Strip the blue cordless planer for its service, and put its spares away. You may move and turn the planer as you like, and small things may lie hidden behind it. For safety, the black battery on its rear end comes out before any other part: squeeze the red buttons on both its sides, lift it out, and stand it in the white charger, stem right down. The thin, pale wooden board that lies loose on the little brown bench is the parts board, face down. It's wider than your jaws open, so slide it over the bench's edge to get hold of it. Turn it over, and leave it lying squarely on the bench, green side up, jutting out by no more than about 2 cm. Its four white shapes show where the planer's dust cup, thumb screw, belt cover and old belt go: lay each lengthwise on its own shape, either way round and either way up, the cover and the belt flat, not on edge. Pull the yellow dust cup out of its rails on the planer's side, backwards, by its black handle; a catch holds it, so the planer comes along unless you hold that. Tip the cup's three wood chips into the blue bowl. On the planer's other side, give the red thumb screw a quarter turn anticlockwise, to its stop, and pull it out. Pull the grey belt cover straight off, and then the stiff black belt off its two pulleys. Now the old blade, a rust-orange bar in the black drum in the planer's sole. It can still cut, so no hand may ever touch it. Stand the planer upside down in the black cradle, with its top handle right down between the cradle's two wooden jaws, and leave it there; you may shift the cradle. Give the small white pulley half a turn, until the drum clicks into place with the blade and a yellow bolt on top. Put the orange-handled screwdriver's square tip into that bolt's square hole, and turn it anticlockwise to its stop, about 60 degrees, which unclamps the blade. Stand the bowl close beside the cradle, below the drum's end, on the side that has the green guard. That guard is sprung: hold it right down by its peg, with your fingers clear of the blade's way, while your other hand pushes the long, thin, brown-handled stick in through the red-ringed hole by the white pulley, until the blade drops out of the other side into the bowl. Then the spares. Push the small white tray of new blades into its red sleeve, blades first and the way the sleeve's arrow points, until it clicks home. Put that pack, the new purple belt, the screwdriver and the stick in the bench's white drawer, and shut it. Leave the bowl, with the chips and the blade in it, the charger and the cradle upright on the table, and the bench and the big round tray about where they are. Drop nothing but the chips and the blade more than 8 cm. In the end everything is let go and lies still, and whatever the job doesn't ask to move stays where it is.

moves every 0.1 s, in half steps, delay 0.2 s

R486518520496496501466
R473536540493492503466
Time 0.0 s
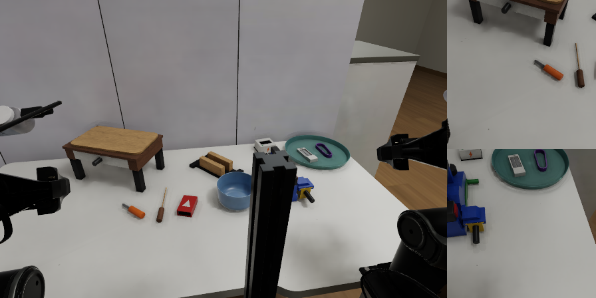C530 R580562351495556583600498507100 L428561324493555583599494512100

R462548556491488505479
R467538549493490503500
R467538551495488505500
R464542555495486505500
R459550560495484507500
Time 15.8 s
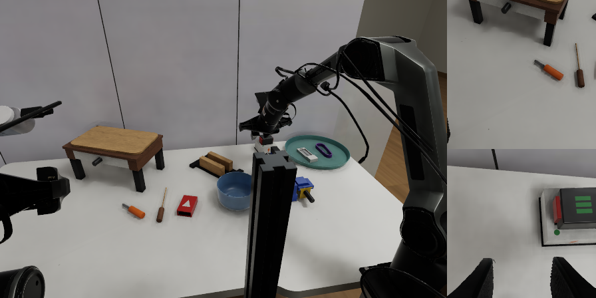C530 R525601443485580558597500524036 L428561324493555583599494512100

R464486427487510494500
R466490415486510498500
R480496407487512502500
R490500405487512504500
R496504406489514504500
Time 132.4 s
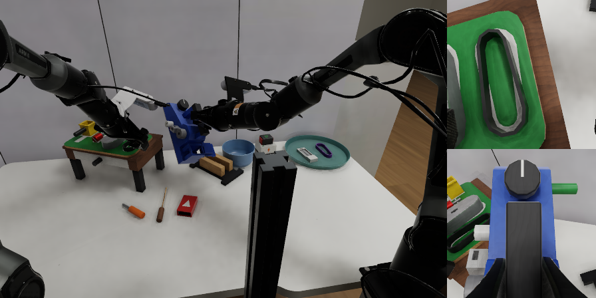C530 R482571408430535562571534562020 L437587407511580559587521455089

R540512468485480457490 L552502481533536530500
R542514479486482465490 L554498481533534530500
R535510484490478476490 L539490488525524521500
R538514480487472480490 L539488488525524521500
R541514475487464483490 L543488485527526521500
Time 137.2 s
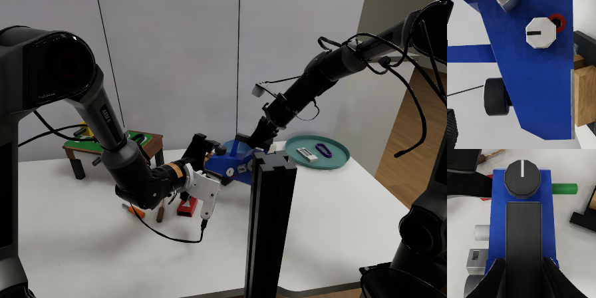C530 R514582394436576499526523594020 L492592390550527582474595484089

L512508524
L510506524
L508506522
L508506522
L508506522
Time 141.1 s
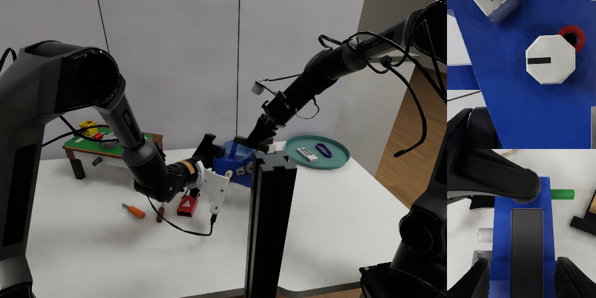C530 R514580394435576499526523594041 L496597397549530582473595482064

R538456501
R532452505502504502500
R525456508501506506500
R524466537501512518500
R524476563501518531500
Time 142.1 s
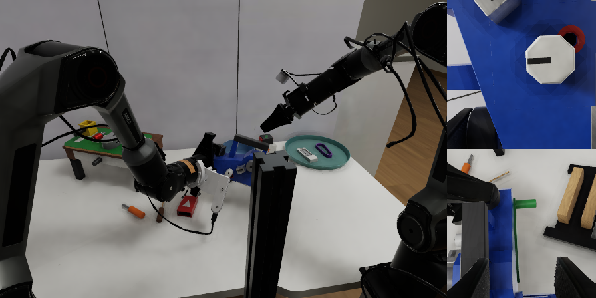C530 R524576405422562505530530591041 L496596398549528582474595483064

R507576528503520527500
R506552521503514519500 L504484523500498490490
R505524515503510509500 L506466548498496479490
R503502509502506502500 L506468546498496479490
R503498505 L499484528481490460490
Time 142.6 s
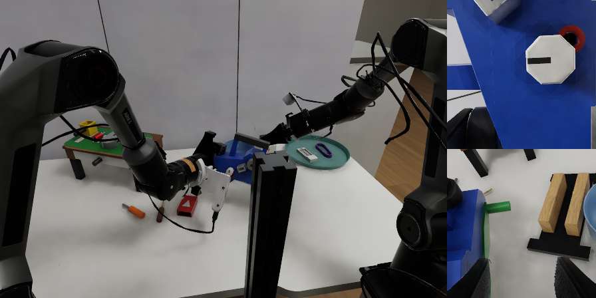C530 R524588410414549513533535588041 L497594399550527582477596483064

R504500503 L497504508462486441490
L496510501449480422490
L495498505449476410490
R503506496 L494482509450472402490
R503510494 L491466519451466396490
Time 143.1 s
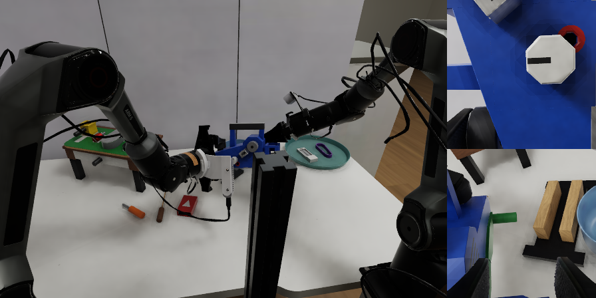C530 R524587411413547516535535587041 L499595402552530580507592462064

R503514492 L485450528450460388490
R503516492 L477434541452454380490
R502516490499494496500 L468418553453446374490
R501518484499494496500 L464404567454440368490
R498522477497492495500 L463392575457436365490
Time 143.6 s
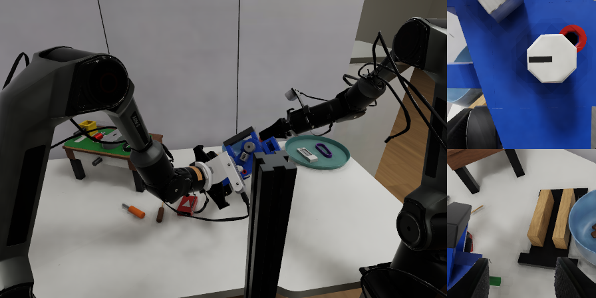C530 R525585414413545520538534586041 L502605394556542571545557431064

R500500500500500500500 L500500500500500500490
R500500500500500500500 L500500500500500500490
R495500495 L506492501512508510490
R491496494 L508486501508504501490
R490494496 L510484504508504499490
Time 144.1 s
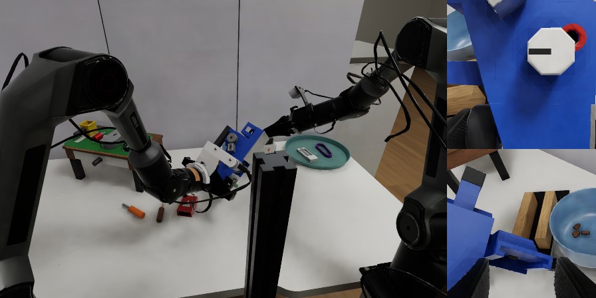C530 R528585417415546524542532585041 L499606395553543573573520434065

R490494496 L510484504508504499490
R501488492 L510484504508504499490
R512482490 L508484503508502499490
R518480489 L508484503508502499490
R512478492 L508484503506502499490
R509476493 L503488505
R507474495 L502494502
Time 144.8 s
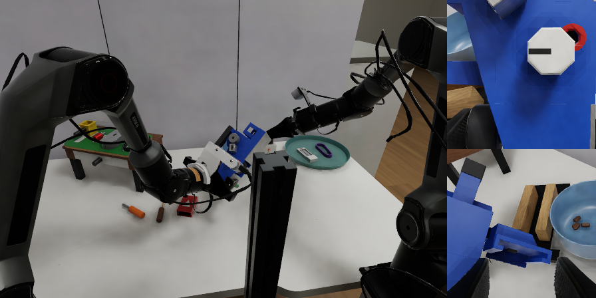C530 R530585415415548523541532585041 L500605395554543572571522434065

R509468495501500506500 L496506497
R511466498501500506500 L495514493
R512464500501502506500 L495516493495500503490
R510466500501502506500 L495514493
R506470503501502506500 L495514495
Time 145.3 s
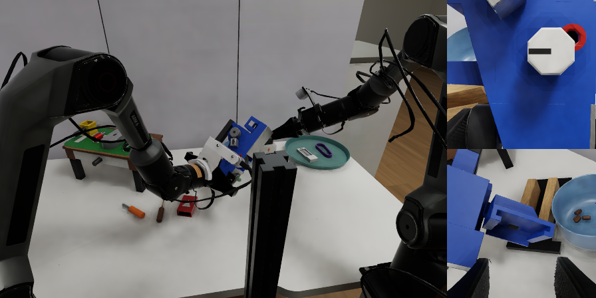C530 R533585413415548522540533585041 L501602396555539574572523434064

R501472504501502506500 L495512495
R497474504501500506500 L497510495
R497474506503500507500 L498506498
R497474506503502507500
R497474508503502507500
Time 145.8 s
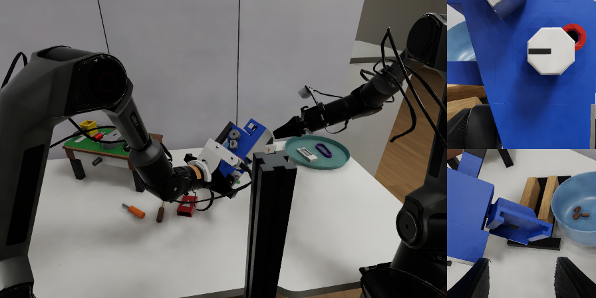C530 R534584413415549521541533585041 L501603396555540573572523434064

R497476508503502507500
R499482508501502506500
R499488508
R501492506
R500496502
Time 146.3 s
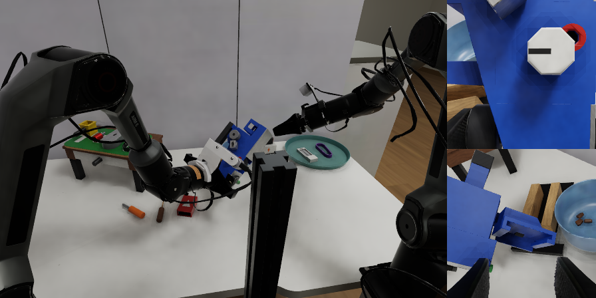C530 R534581413414546522540534585041 L501603396555540573572523434064

hold
hold
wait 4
L500500500480486474490
L500500500462474449490
L500500500448464428490
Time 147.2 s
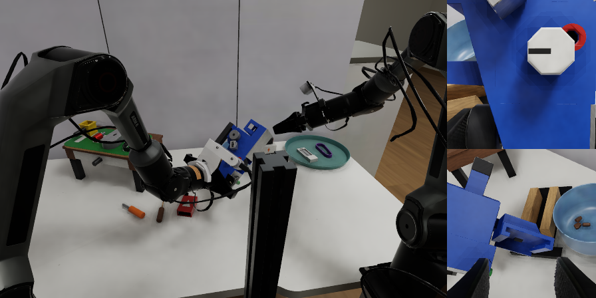C530 R534581414414546522540534585041 L501603396555541573572521434064

L500500502441460421490
L500498502441460419490
L500498502441460421490
L502486514457468432490
L503476527473474443490
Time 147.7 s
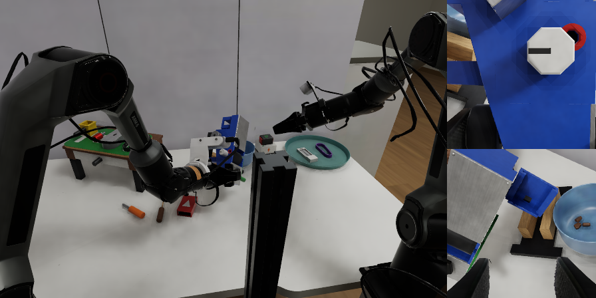C530 R534581414414546522540534585041 L500604396555541573583469454064

L506466538486478453490
L508456546494480454490
L506452550496480455490
L504452549498480455490
L500452549495478457490
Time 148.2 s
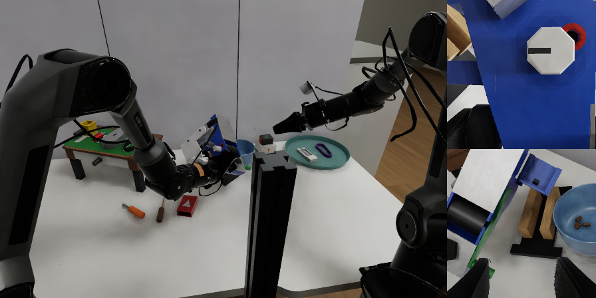C530 R534581414414546522540534585041 L502601400556535575566427484064

L500454549495478457490
L500458549495478457490
L502460549497478457490
L502464549497480457490
L502468547497480459490
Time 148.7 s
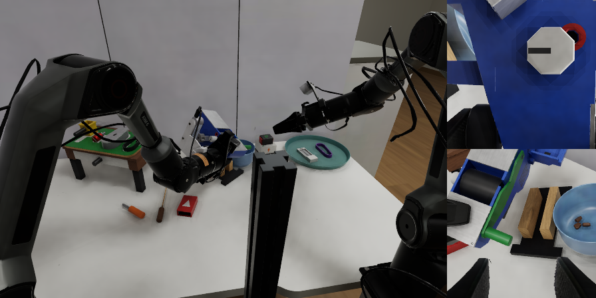C530 R534581414414546522540534585041 L502595408553524581544410498064

L505474531501486472490
L505478527500488476490
L506478525502488478490
L508478526502490476490
L507480517503492484490
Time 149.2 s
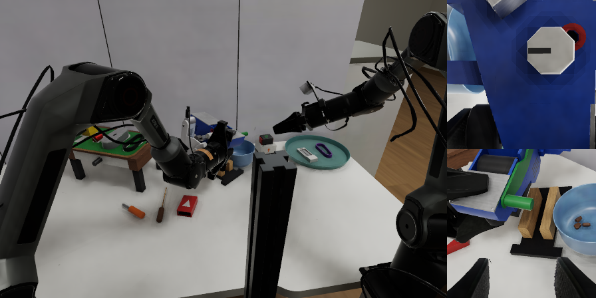C530 R534581414414546522540534585041 L502592416545516588517402509064

L505480517504494487490
L505480517504494489490
L507480519503492484490
L507480519503492484490
L507482517504494487490
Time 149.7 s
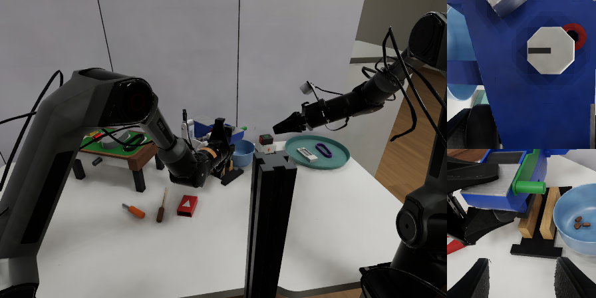C530 R534581414414546522540534585041 L502592419542513590504401512064

L504482511505496495490
L505482507506498499490
L506482503508500503490
L506482503508500503490
L506484503508500503490
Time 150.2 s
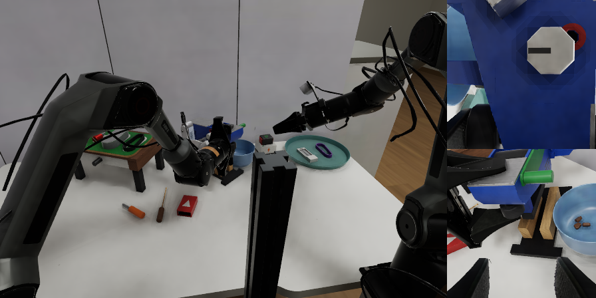C530 R534581414414546522540534585041 L502592422538511592493401514064

L506484503508502503490
L504486503507502505490
L502490500505500505490
L502494500
L502494500
